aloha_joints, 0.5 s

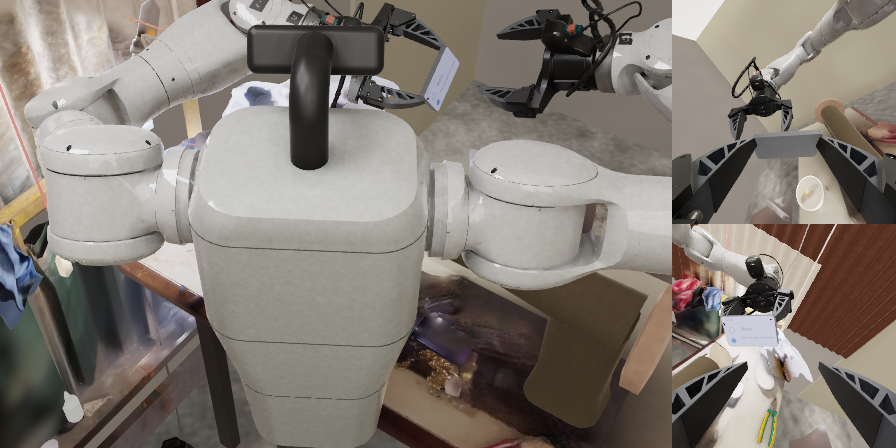R joints -21 7 15 -110 56 -11 45, 415 -228 404, 46 82 -34, 85 -31 42, 89. L joints 27 -63 -25 -80 -43 -21 -62, 385 -132 408, -31 -94 -10, -78 32 -54, 83. Camera -574 -55 1093, 69 4 -72, 6 -100 0
[0.478, -1.094, -0.439, -1.397, -0.755, -0.366, -1.081, 0.92, -0.371, 0.117, 0.258, -1.927, 0.978, -0.200, 0.786, 0.99]

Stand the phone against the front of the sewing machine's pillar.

[0.485, -1.102, -0.462, -1.351, -0.787, -0.376, -1.064, 0.76, -0.359, 0.096, 0.268, -1.900, 0.980, -0.256, 0.831, 0.99]
